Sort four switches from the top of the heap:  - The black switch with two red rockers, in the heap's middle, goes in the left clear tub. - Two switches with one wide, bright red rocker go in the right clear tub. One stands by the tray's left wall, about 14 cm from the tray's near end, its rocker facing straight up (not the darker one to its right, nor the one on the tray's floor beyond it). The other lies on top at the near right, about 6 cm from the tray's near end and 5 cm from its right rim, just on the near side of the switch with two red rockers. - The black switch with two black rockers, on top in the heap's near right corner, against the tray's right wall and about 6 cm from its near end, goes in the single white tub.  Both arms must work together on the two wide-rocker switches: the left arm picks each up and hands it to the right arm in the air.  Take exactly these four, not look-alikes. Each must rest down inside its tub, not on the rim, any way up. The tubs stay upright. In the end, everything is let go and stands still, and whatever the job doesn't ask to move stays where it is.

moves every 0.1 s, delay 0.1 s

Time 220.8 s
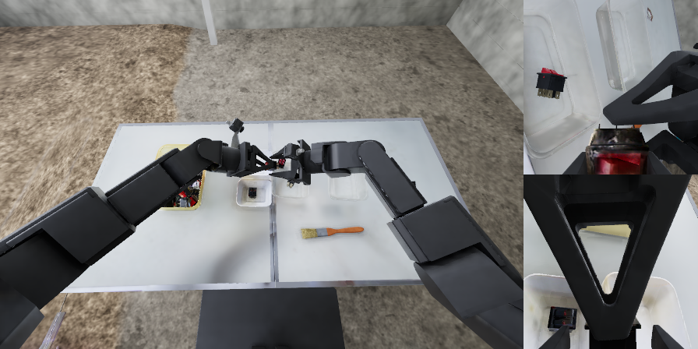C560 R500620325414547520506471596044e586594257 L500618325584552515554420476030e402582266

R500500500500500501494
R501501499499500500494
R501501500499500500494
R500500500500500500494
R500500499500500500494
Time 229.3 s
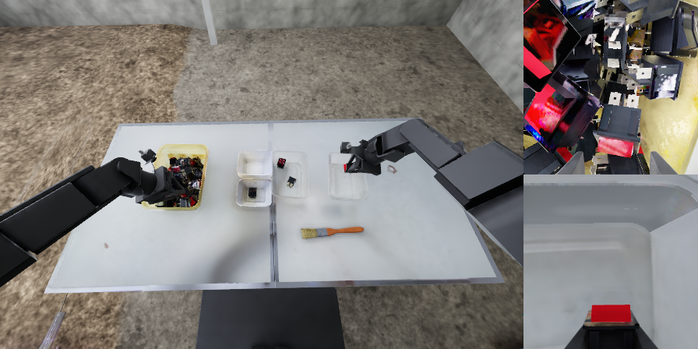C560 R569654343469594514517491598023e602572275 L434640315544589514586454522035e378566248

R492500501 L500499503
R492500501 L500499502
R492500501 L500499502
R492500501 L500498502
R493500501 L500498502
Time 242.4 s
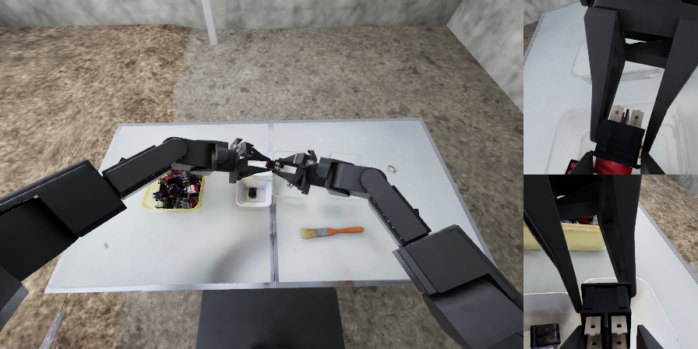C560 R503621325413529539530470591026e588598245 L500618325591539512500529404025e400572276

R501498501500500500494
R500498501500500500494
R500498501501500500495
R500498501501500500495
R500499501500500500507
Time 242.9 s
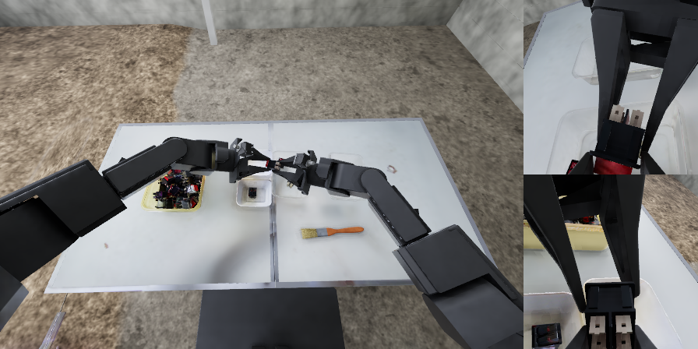C560 R503621325412529538530470591023e588598245 L500618325591539512500529404025e400572276

hold
hold
hold
L500499500500500500514
L500499500500501500512
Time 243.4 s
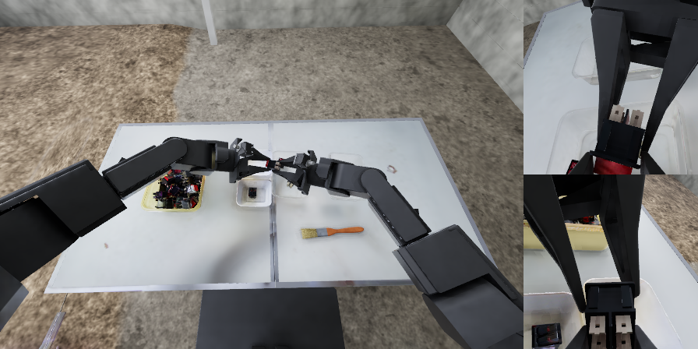C560 R503621325412529538530470591023e588598245 L500618325591539512500529404027e400572276

L500499500500501500507
hold
L500499502
hold
L497498501
L495498500
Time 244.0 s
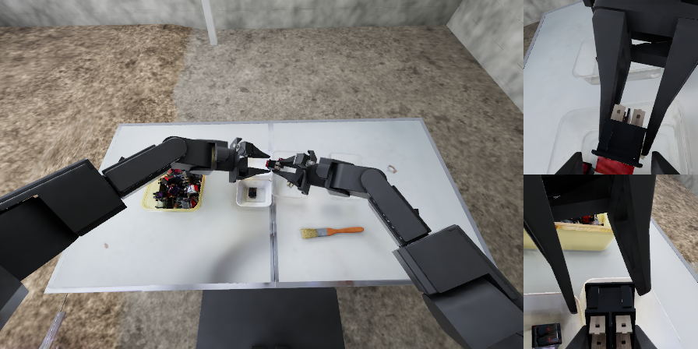C560 R503621325412529538530470591023e588598245 L500618325591539512500529404036e400572276

R509503500499500497500 L492495499
R517505500497500494500 L487494498
R530508502495501490500 L483493498
R538509506495502487500 L485491497
R533503508497502490500 L490490498
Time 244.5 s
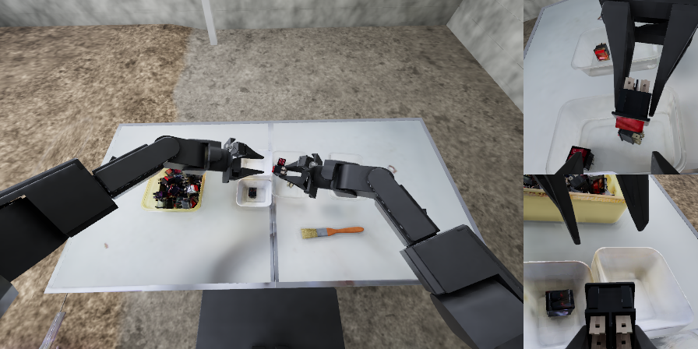C560 R509626323416542535526475593023e591596245 L495618325591541512499529404036e397570274

R531500509498501491500 L488488498
R533503507497500489500 L485487498
R534504509497501489500 L484488499
R537504510496502488500 L484488499
R537506508495501488500 L485486498
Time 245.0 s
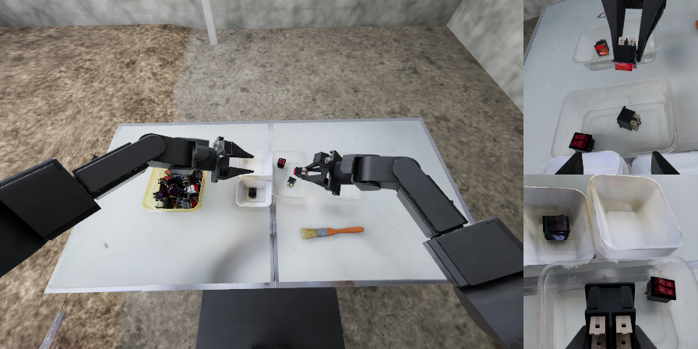C560 R524630324426560531522477595023e599591247 L489615324591541511499529404036e392567272

R535507508496502489500 L485487498
R538509509495503488500 L485488499
R537509506494501488500 L486487498
R536508508495502489500 L488488498
R538508508495502488500 L488488499
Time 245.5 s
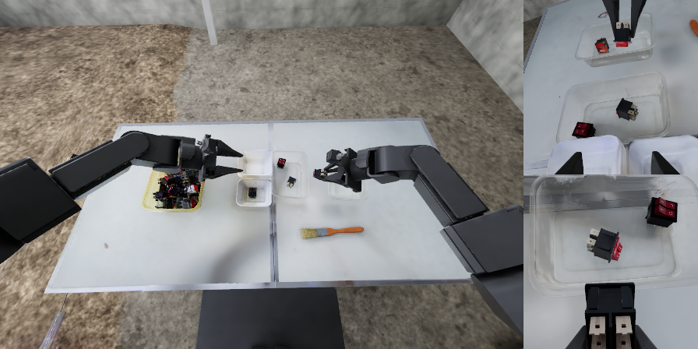C560 R542634326443578525518482597023e605586250 L481612323591541512499529404036e387563269

R537510505494501488500 L490489498
R534508506495502489500 L490490498
R530507505496502490500 L492491499
R524506503496501492500 L495491499
R521505503496500494500 L497492499
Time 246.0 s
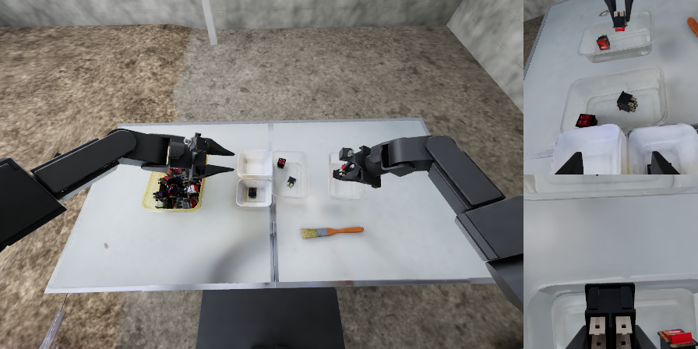C560 R556638327457588520517487598023e608582253 L477610322591541512499529404036e384561268

R518503504497501495500 L497492500
R517503504498501495500 L496493500
R512503502499501497500 L497493500
R512502503499501496500 L497493500
R513502502498500496500 L498493499
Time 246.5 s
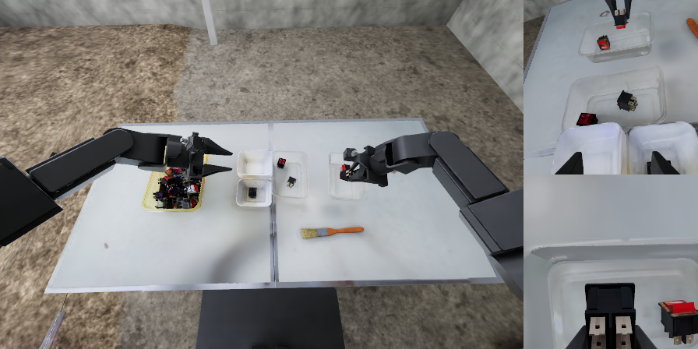C560 R561640327463591516516489598023e609580255 L476610322591541511499529404036e384560267

R513502503498500496500 L497492500
R514501504499501496500 L497492499
R511501503499501497500 L498493500
R508501502 L499494500
R506500502e505494503 L500494500
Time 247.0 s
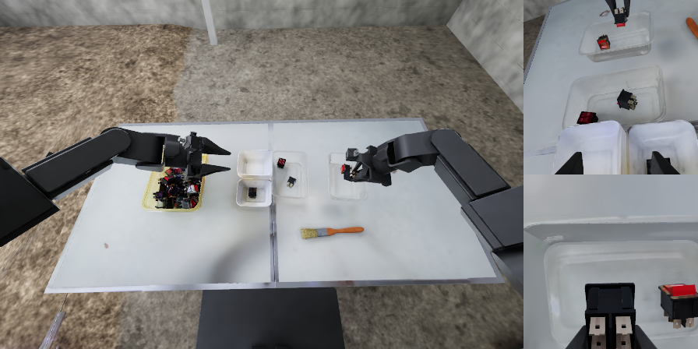C560 R564641327466593514516491598023e609579256 L475609322591541512499529404036e383559267

R505499502e505494503 L500494500
R506499502 L499494500
R503499503 L499496500
L499498500
hold
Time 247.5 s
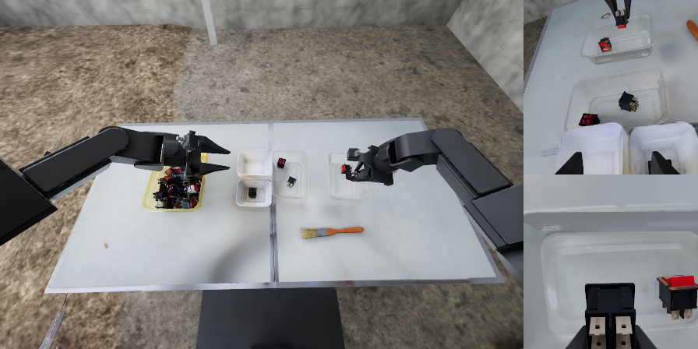C560 R566641328468594514516491598023e610578257 L475608322591540512499530405036e383559267

hold
hold
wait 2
R500508500
R500516500
R501522498
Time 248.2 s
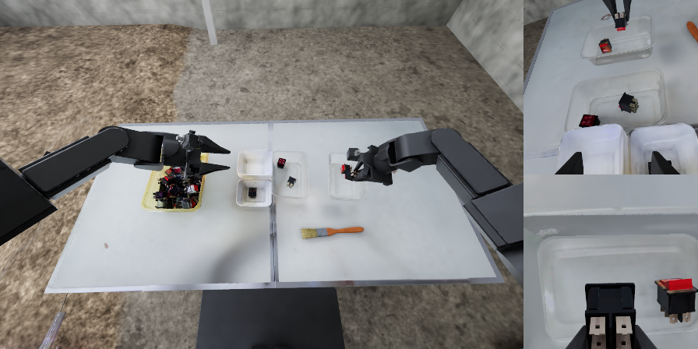C560 R566642328467593515516490598023e610577257 L475608322591540512499530405036e383559267

R498519498
R495516499
R493512500
R492510500
R494509500
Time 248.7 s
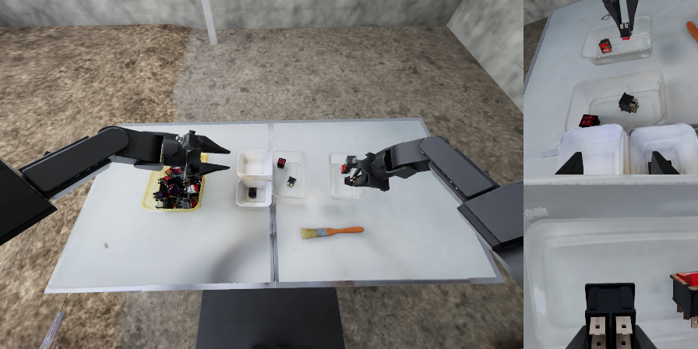C560 R568650328468594514517491598023e609578258 L475608322591540512499530405036e383559267

R494508500
R493509499
R493509500
R493507499
R493503500
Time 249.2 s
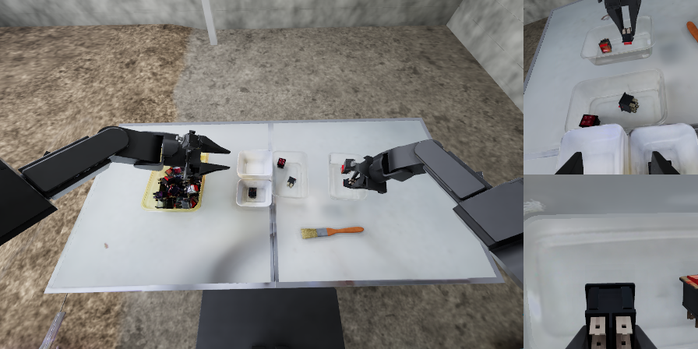C560 R568654327468594514517491598023e609578259 L475608322591540512499530405036e383559267

R494501500
R494501500
R494501500
R494501500
R494501500
R496501500
hold
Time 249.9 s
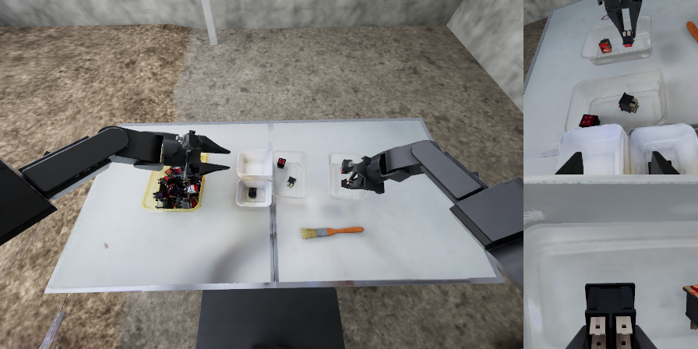C560 R566654328468594514516491598023e608578259 L475608322591540512499530405036e383559267

hold
hold
R500500500500500500514
R500500500500500500512
R500500500500500500507
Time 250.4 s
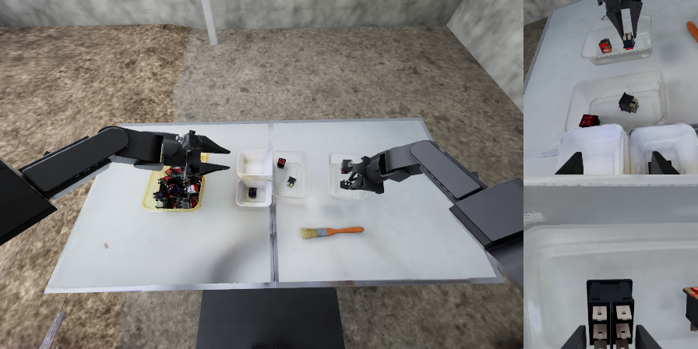C560 R566654328468594514516491598030e608579259 L475608322591540512499530405036e383559267

hold
hold
hold
R501490499
R502481499
R503464499
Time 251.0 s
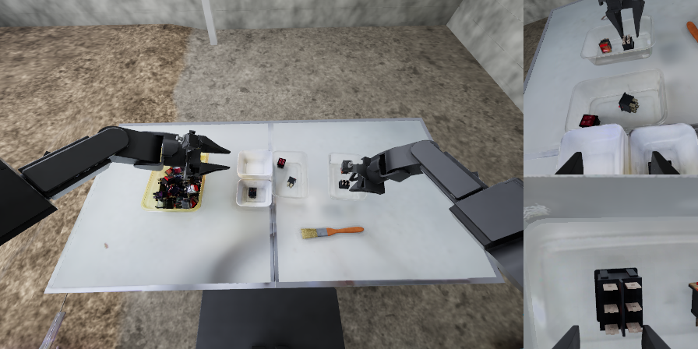C560 R566653327469594512516493598033e608578259 L475608322591540512499530405036e383559267

R507450500
R511448499503500500500
R510453496
R507467495
R506478495
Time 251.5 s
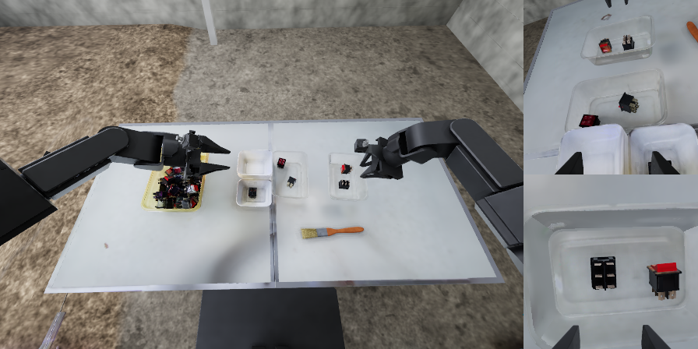C560 R568630327468594513517492598033e613575256 L475608322591540512499530405036e383559267

R505489496e511490497
R503494498e508492498
R504498497
R502496500
R501496500
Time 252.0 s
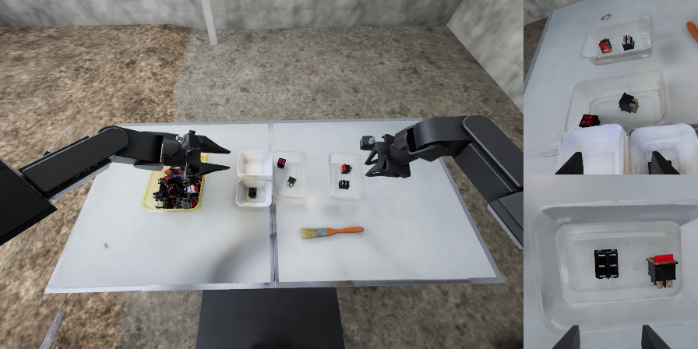C560 R569628326468594513517492598033e616573255 L475608322591540512499530405036e383559267

R501496500
R502497500
R502497500
hold
hold
hold
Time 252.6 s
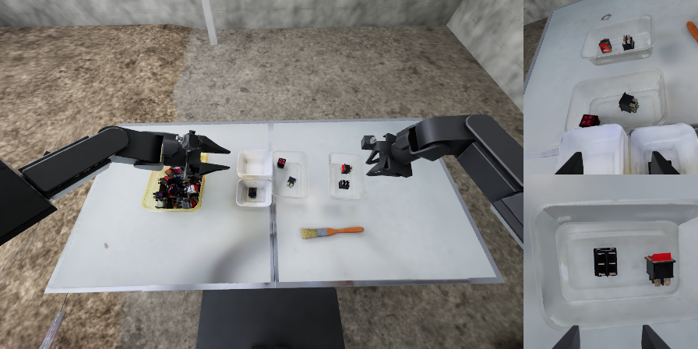C560 R569627326468594514517491598033e616573255 L475608322591540512499530405036e383559267

hold
hold
hold
hold
hold
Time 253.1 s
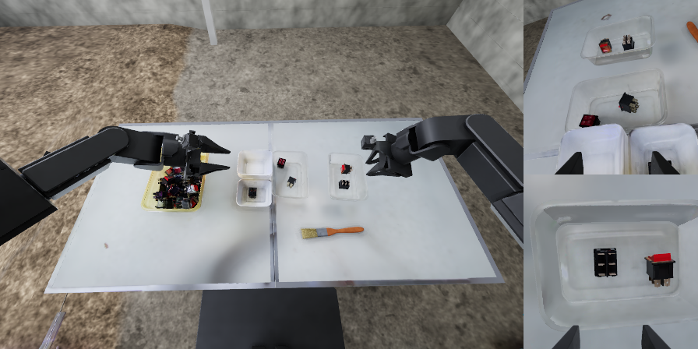C560 R569627326468594514517491598033e616572255 L475608322591540512499530405036e383559267

hold
hold
hold
hold
hold
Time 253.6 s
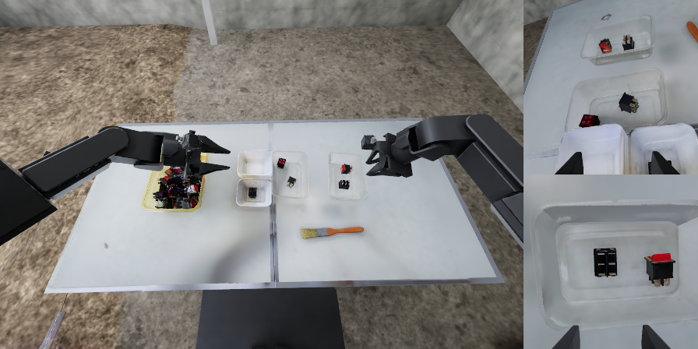C560 R569627326468594514517491598033e616572255 L475608322591540512499530405036e383559267

hold
hold
hold
hold
hold
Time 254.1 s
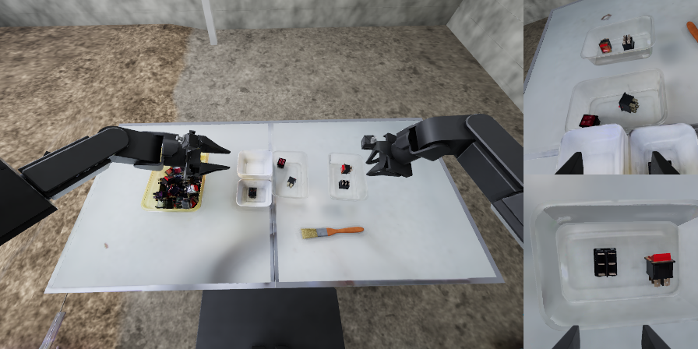C560 R569627326468594514517491598033e616572255 L475608322591540512499530405036e383559267

done
